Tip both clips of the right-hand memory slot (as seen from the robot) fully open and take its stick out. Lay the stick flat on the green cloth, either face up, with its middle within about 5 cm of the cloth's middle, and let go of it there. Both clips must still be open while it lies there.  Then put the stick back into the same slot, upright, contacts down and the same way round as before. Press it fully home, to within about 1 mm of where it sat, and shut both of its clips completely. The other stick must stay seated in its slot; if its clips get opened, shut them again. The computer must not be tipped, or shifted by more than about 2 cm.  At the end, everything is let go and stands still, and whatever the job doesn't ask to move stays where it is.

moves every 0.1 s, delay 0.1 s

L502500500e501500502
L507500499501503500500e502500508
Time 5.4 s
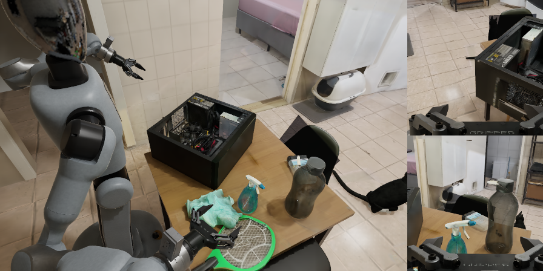C541 R520664352565527571574497433102e392678323 L423664560581558505505500400102e296632497

L515500497502506500500e506499518
L523500496503509499500e509499527
L530501494503512499500e513498534
L535502491504515500500e518496542
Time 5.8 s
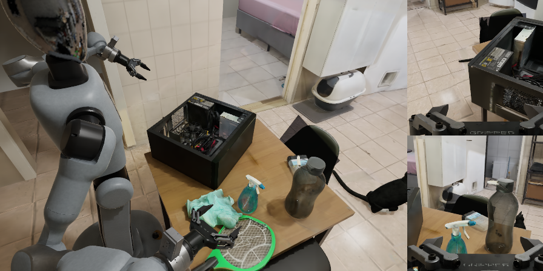C541 R520664352565527571574497433102e392678323 L430664558582558498495503400102e298632505

L540502489506517500500e523495547
L543502485507519500500e529493550
L546503481507521501500e535490553
L547505477508523502500e542486554
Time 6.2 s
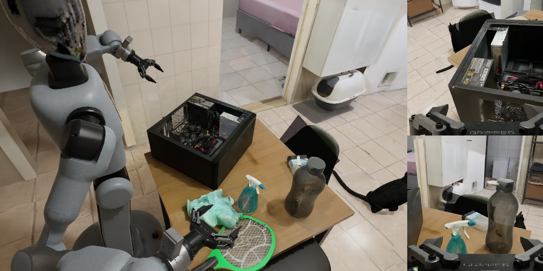C541 R520664352565527571574497433102e392678323 L447665552579559482470512405102e309629523

L547506474509524502500e548483553
L546508472510525503500e554479549
L544510470512526503500e560476546
L541511469513527504500e565472540
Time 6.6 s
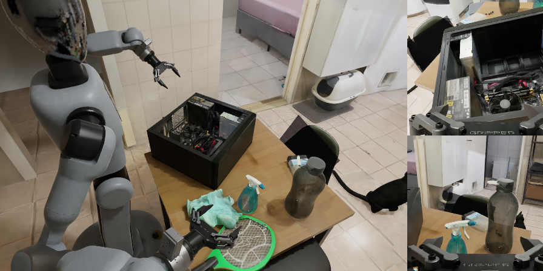C541 R520664352565527571574497433102e392678323 L466668540567565465438522425102e329621544

L537513468514527505500e568469534
L534514469515528505500e571468526
L530515471515528505500e572464518
L526514477517526506500e572462510
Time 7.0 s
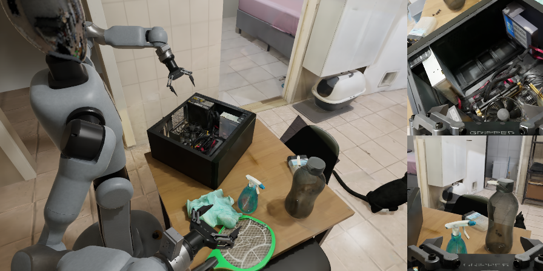C541 R520664352565527571574497433102e392678323 L480673526546577456413529461102e356609557

L523514481518525506500e570463502
L520512483517525506500e568463494
L518511488517524506500e564464488
L517509493518522506500e560466482
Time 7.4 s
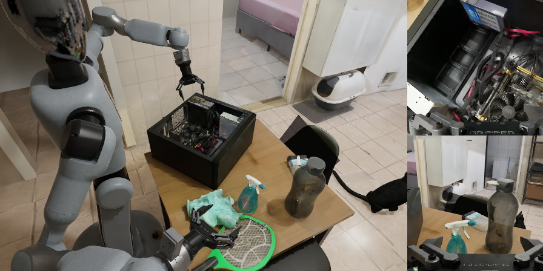C541 R520664352565527571574497433102e392678323 L489679517523590464403526504102e385594558

L516507496518520505500e554468478
L515504498517518505500e548471476
L513502501516516505500e542475475
L512500502514514504500e535479475
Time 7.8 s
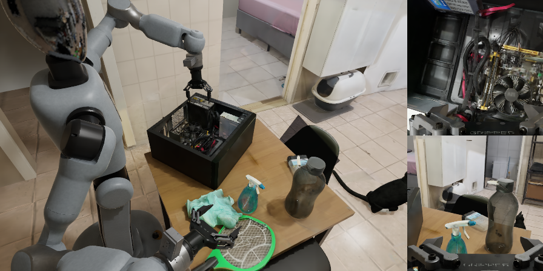C541 R520664352565527571574497433102e392678323 L495682514507598483408513536102e406582549

L511498503512512503500e528482477
L509498503510510503500e522486481
L507498503507507502500e515490486
L504498503504503501500e508494492
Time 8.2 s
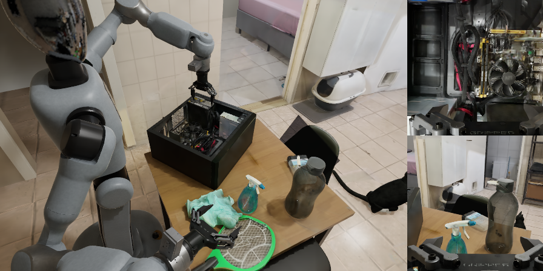C541 R520664352565527571574497433102e392678323 L498682514501600497415502552102e417575541

L502498503e502497497
L501499502
L501499502
hold
hold
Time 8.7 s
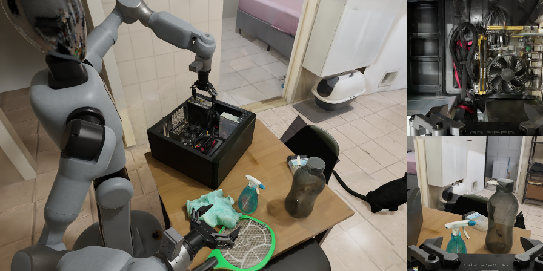C541 R520664352565527571574497433102e392678323 L499682515500600500415500553102e419574539

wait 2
R501498501499499499500e502499498
R504494504495497496500e506495491
R508487509489493492500e513490481
R510482516483488488500e520484471
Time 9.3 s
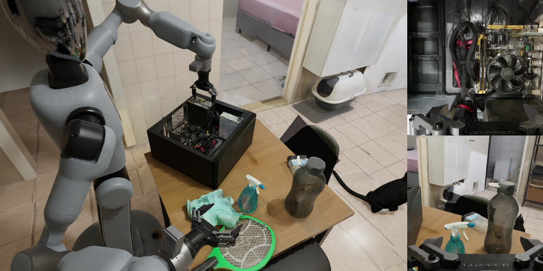C541 R521663353564528571576491435102e394676320 L499682515500600500415500553102e419574539

R511477524479484484500e527478465
R511474531475481481500e533471461
R509473538473477479500e540465460
R505474546472473477500e546459460
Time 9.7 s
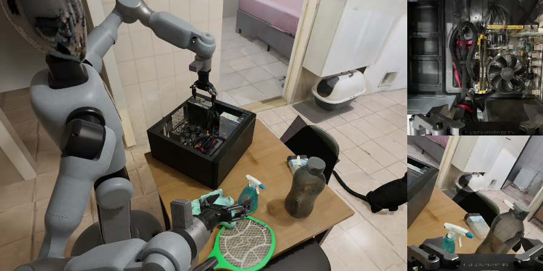C541 R526653363555536576581455462102e406666307 L499682515500600500416500553102e419574539

R500478552471470476500e550453464
R493483557471467476500e554448469
R486489559471464476500e557444476
R480496558472463477500e558442483
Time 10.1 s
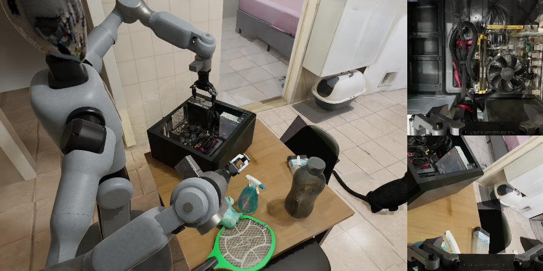C541 R525644384536551578562425521102e426648294 L499682515500600500416500553102e419574539

R474503555473461479500e558441491
R469509550475461481500e557443499
R467514542477462483500e553446506
R466517534479464486500e548451512
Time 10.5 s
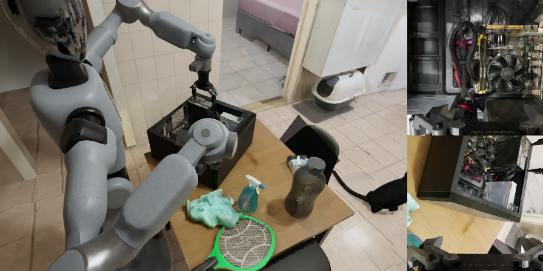C541 R514645405514571569513429570102e449625291 L499682515500600500416500553102e419574539

R468517527481467488500e543456516
R472516520484471490500e537463517
R477514513487476493500e528470516
R484510508491483495500e520478513
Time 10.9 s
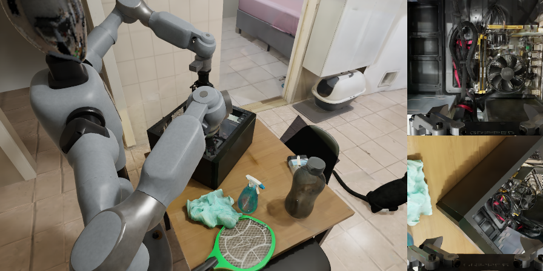C541 R502652415499585553468450580102e464609296 L499682515500600500416500553102e419574539

R490507504495490497500e512487508
R495503502498496499500e505495503
R499500501
hold
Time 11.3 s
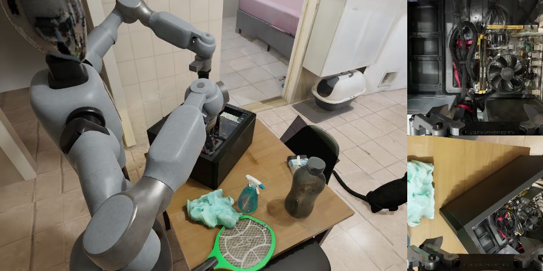C541 R499654416496588547456456579102e469604299 L499682515500600500416500553102e419574539

hold
hold
R499501502499500500460 L500503500500500500460
R498500504498500499460 L499506500500500500460
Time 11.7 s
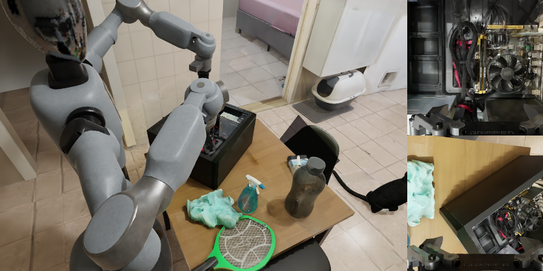C541 R499654416496588546456457579098e469604300 L499682515500600500416500554097e419574539

R497500505498500499460 L499508500500500500460
R497500505499500499473 L498509499500500500460
R498499505499500499486 L499508499500500500460e502497496
R498499504499500499494 L499507499499500500460e503496496
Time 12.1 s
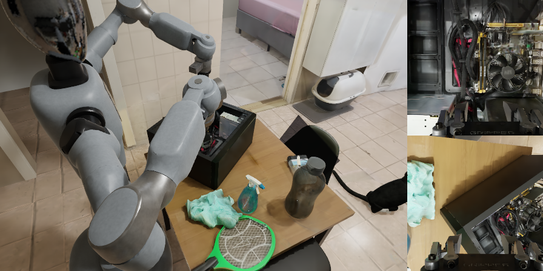C541 R498654418497590544457459580052e471601301 L499684515501600500416500554042e420574539

R498499504 L499505500500500500466
R498499504 L499504500500500500479
R498499504499500499500 L499505499500500500494
R498499504 L499506499
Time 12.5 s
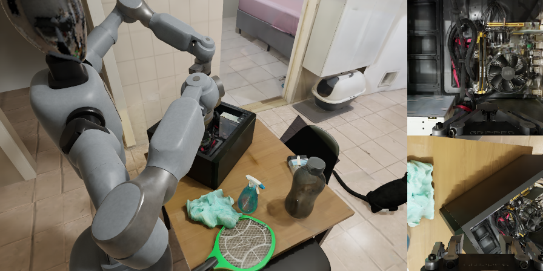C541 R497654419498590544457460581048e473600302 L499686516501600500416500554000e420573538

R498499504499499499500 L499507499
R499499503 L499506499
R498499503499500500500 L499506499
R498499504 L499506499
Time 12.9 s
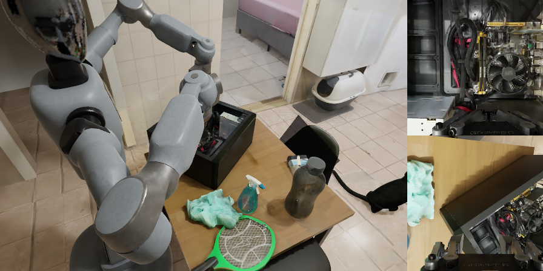C541 R496654421498591542456461581048e474598304 L499687516501600500416500554000e421574538

R499499504499500499500 L499507499
R499499504 L499507499
R499499503 L499506499
R500499502 L499504499
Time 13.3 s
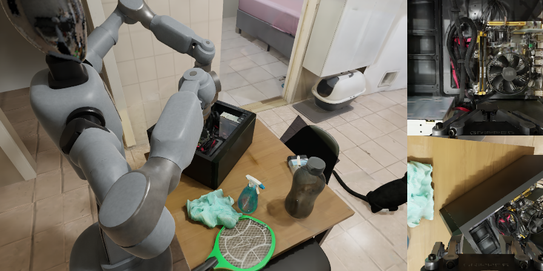C541 R496654422498591541456462582048e475597305 L499689516501600500416500554000e421575538

R500499501 L499502499
L499502499
L499502499
hold
hold
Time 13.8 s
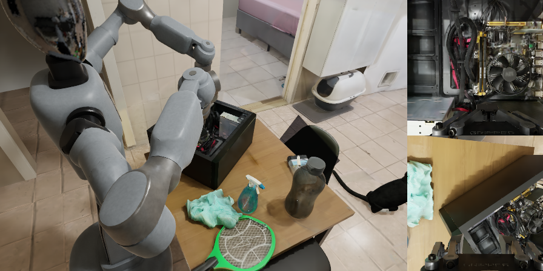C541 R496654422498591541456463582048e476596305 L499690516501600500416500554000e421575539

hold
L501508502e503506502
L506528506503500499500e509521506
L510550510505500498500e515540510
L510565509506501497500e516553511
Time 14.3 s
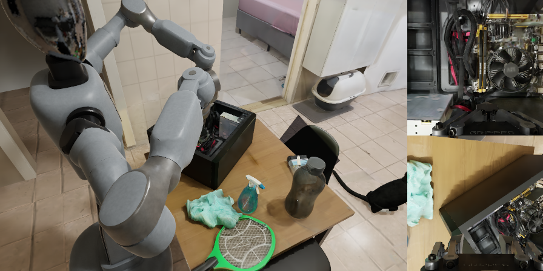C541 R496654422499591541456463582048e476596305 L501697518502600504416499554000e423581540

L510567509506501496500e512556511
L507558505504500496500e508549508
L504537503502499497500e503532505
L502514501e500513502
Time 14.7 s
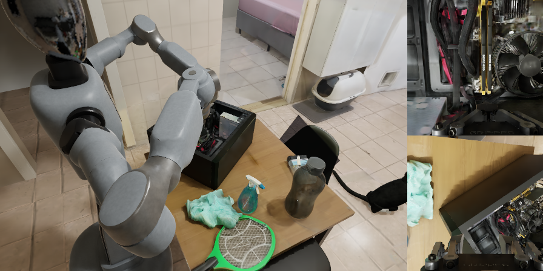C541 R496654422499591541456463582048e476596305 L504722521507599512417499555000e428600543

L503501500
L503498500
L502498501
L502498501
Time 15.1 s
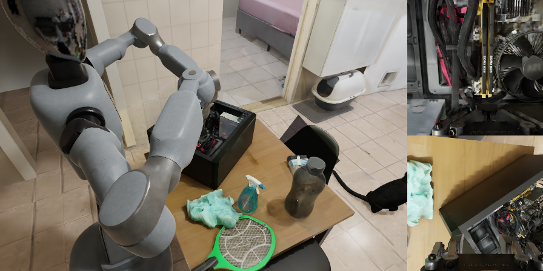C541 R496654422499591541456463582048e476596305 L504724521508599512416500555000e428603544

L502498501
L502499501
hold
hold
hold
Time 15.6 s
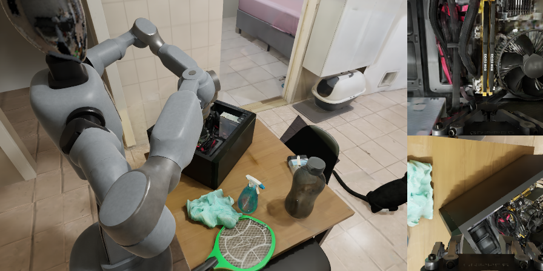C541 R496654422499591541456463582048e476596305 L504724522508599512416500555000e428603544

hold
L500506500
L500512501
L499515501
L498516501
L499516501
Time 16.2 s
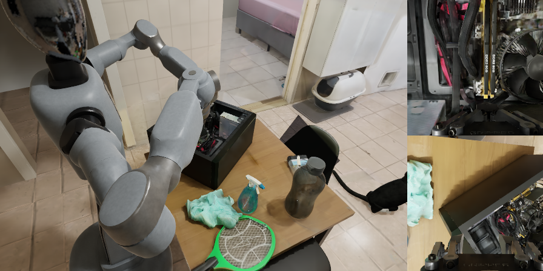C541 R496654422499591541456463582048e476596305 L505727522508599512416500555000e429605543

L498511501
L499508501
L500508500e505497496
L499509500e505497495
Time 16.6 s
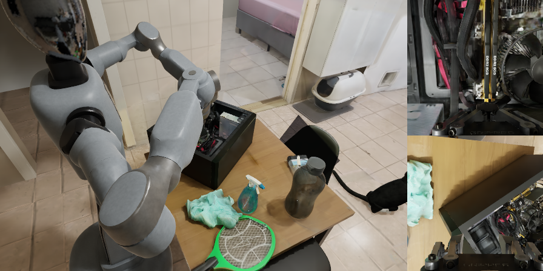C541 R496654422499591541456463582048e476596305 L505731522508599512416500555000e430606543

L499506502
L501504504
L501504504
L501505504
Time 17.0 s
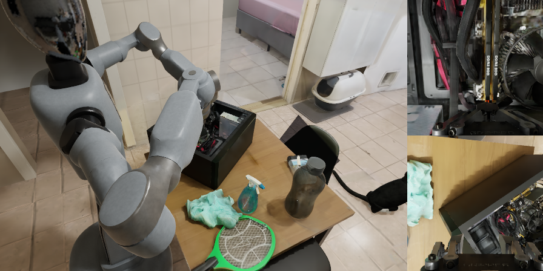C541 R496654422499591541456463582048e476596305 L506733522508599512416500555000e432606542

L500506504
L500506504e504497496
L499506503e505496496
L498503501
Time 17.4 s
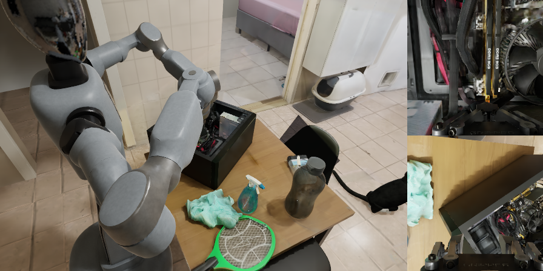C541 R496654422499591541456463582048e476596305 L507734524509599512416501554000e432606541

L497501500
L497498500
L498495500
L496477497
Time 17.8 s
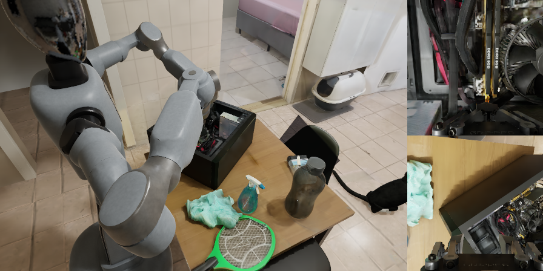C541 R496654422499591541456463582048e476596305 L507734524508599512416500555000e433605541

L494461494
L498471494
L499491496
L496503499
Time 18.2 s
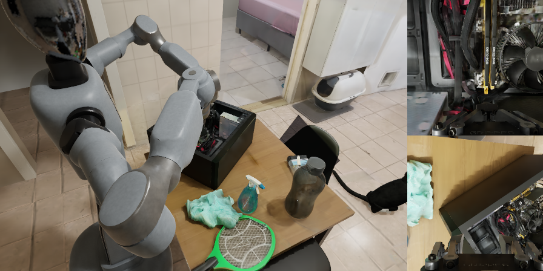C541 R496654422499591541456463582048e476596305 L506723523509599512416501555000e430599542

L497502500
L498502500
hold
hold
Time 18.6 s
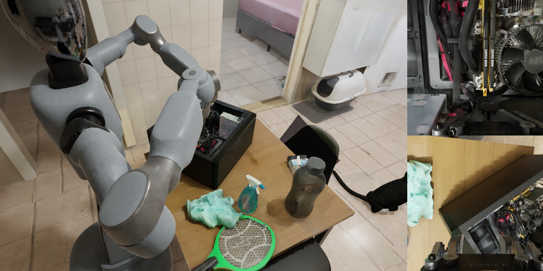C541 R496654422499591541456463582048e476596305 L505724523508599512416500555000e430599542

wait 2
L495501490499501500500e499500501
L481504465496501502500e498503502
L464505436493501504500e497505503
L451503421491501505500e497507503
L449499427492502505500e497506503
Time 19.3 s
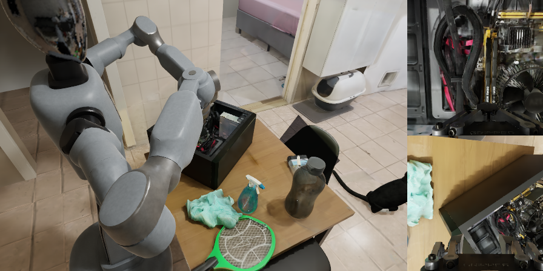C541 R496654422499591541456463582048e476596305 L496725507505600507416500554000e429600543

L463497451494502504500e498504502
L483497477497501502500e499502501
L497498496
hold
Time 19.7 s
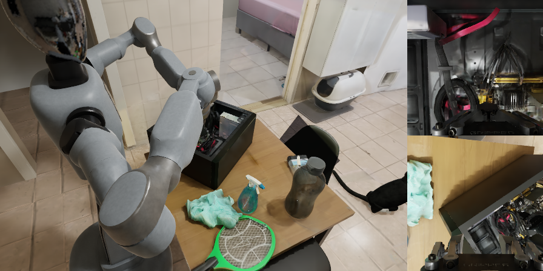C541 R496654422499591541456463582048e476596305 L484725491500600500416500555000e429602543

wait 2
L501506499
L501512499
L500510500
L501510501
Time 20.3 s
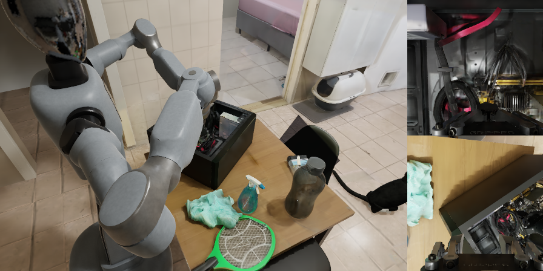C541 R496654422499591541456463582048e476596305 L484727490500600500416500555000e429603543

L502513501
L500511501
L500507501
L502506501e505497496
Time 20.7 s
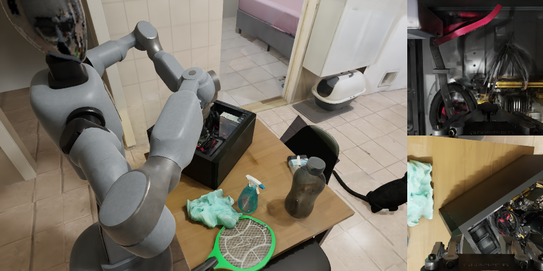C541 R496654422499591541456463582048e476596305 L484731490500600500416500555000e430605543

L501507500e506497495
L502505501
L501504499
L500504497
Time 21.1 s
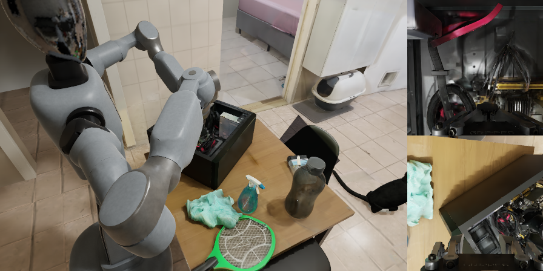C541 R496654422499591541456463582048e476596305 L483733490500600500416500555000e431605542

L499505496
L498506496
L497505496e505496495
L498505497e506495495
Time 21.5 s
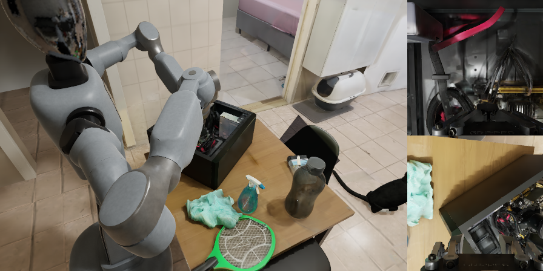C541 R496654422499591541456463582048e476596305 L483734489500600499416500555000e432605541

L500501500
L500500500
L501496501
L501493501
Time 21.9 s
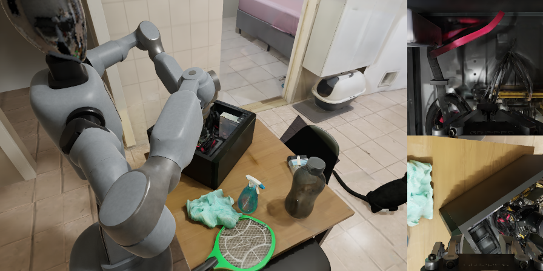C541 R496654422499591541456463582048e476596305 L482735488500600500416500555000e433604540

L504476505
L507460508
L509470505
L504489501
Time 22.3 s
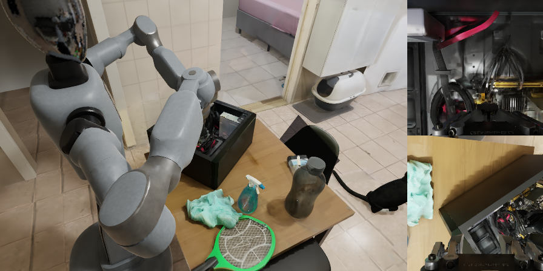C541 R496654422499591541456463582048e476596305 L484725490500600500416500554000e430599541

L498500499
hold
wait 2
L507500509e499502501
L524501530e496507504
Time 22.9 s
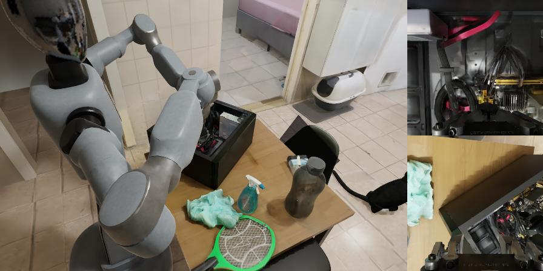C541 R496654422499591541456463582048e476596305 L484724490500600500417500555000e430598542

L537502551e494511507
L532502549e494510506
L516501527e497505503
L505500506
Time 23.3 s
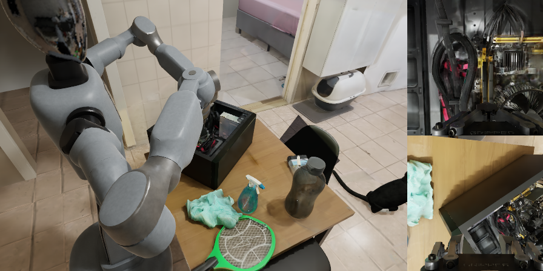C541 R496654422499591541456463582048e476596305 L494724506500600500416500555000e428601544

hold
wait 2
L501502500500501500514
L501504500500501500509
L501505500500500500507
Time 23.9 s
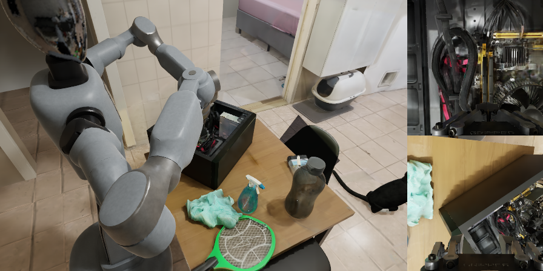C541 R496654422499591541456463582048e476596305 L494725506500600500417500555005e428601544

L501504500
L500505501
L500505501
L500506501
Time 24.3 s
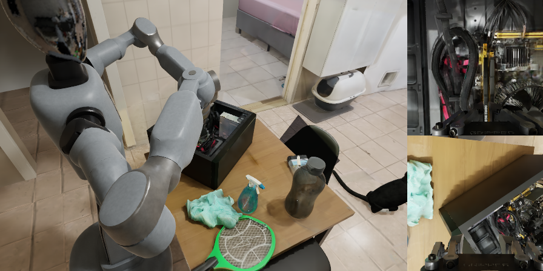C541 R496654422499591541456463582048e476596305 L494726506500600500417500555009e428602544

L501504501
L501502501
hold
hold
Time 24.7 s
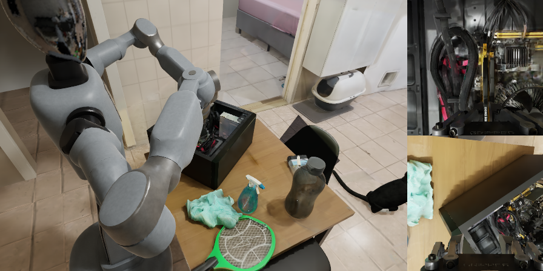C541 R496654422499591541456463582048e476596305 L494728506500600500417500555009e429603543

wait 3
L500502500
L500504500
L499505500
L499503501
L500503500
L500504500
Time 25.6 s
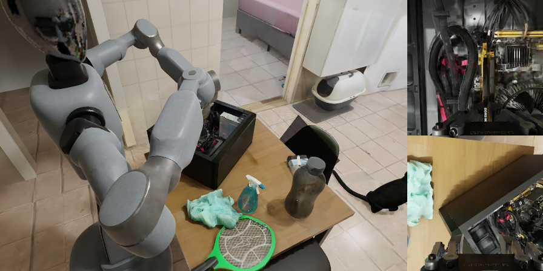C541 R496654422499591541456463582048e476596305 L494729506500600500417500555009e429604543

L500505500
L500505500
L500503500
L500503500e503496497
